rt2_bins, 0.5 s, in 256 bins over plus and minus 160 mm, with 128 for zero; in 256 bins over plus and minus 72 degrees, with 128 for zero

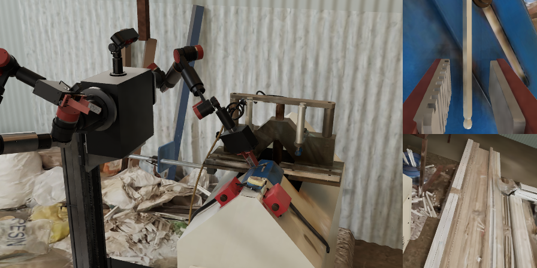R 178 -472 426, 93 1 -36, 12 -95 29, 70. L 551 77 83, 52 11 -85, 78 -46 42, 20. Camera 946 -1614 836, -32 88 -34, 94 34 0

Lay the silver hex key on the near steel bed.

0 128 128 128 128 128 128 0 130 127 122 129 128 127 255
